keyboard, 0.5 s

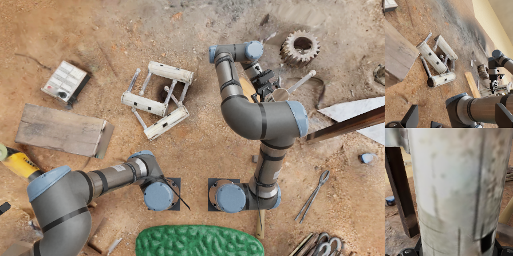R 382 1055 338, 51 30 -80, -85 7 -52, 71. L -600 779 -82, 57 47 68, 61 -79 3, 88. Camera 1257, -1 98 21, 100 1 0

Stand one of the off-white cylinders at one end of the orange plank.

R> d1 k1 q1 x40
